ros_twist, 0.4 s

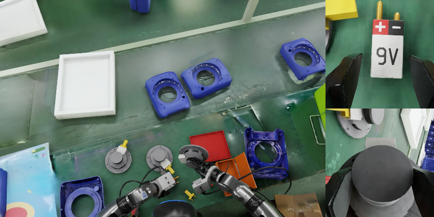R 272 -97 143, 56 64 -53, 39 35 85, 52. L 213 11 23, 24 -51 -82, -90 -43 0, 47. Camera 47 34 1167, 42 -2 -91, -6 -100 0

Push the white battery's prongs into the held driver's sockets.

right_twist: {linear: {x: 0.000, y: 0.000, z: 0.000}, angular: {x: 0.00, y: 0.00, z: 0.00}}
right_gripper: {position: 0.011}
left_twist: {linear: {x: 0.006, y: -0.007, z: -0.014}, angular: {x: 0.00, y: 0.00, z: 0.00}}
left_gripper: {position: 0.047}
